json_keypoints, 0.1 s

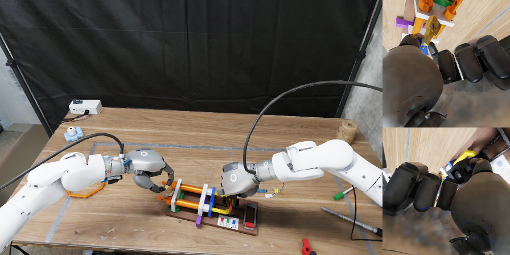R 431 -74 126, 56 -11 -82, -19 -98 0, 28, tips -72 -144 230, -70 -182 231, -31 -138 134, -12 -143 127, 7 -146 125. L 424 139 153, -2 -32 -95, 81 -56 17, 10, tips -47 161 216, -49 180 218, -18 147 127, 0 152 117, 17 159 112. Camera -65 50 836, 75 2 -66, 4 -100 1
{"right": {"points": [364.3, -61.3, 225.2, 435.8, -50.4, 126.4, 426.8, -97.8, 126.5], "thumb": [-71.7, -144.1, 229.6], "index": [-69.7, -181.5, 230.5], "middle": [-30.7, -137.7, 134.5], "ring": [-12.2, -142.5, 127.0], "little": [6.9, -145.6, 124.9]}, "left": {"points": [426.9, 177.0, 266.5, 436.2, 130.4, 155.3, 411.9, 147.0, 150.3], "thumb": [-47.1, 160.9, 216.2], "index": [-48.8, 180.3, 217.8], "middle": [-17.9, 146.8, 126.6], "ring": [-0.2, 152.4, 117.1], "little": [17.2, 159.0, 111.9]}}

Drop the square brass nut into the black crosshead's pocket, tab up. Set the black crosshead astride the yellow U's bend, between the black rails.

{"right": {"points": [366.3, -62.0, 225.9, 435.3, -65.3, 127.4, 431.5, -84.9, 127.3], "index": [-69.7, -181.6, 230.6]}, "left": {"points": [443.2, 164.6, 276.3, 441.6, 111.9, 168.1, 424.0, 121.1, 165.7], "thumb": [-47.2, 160.7, 216.3], "ring": [-0.3, 152.5, 117.0]}}
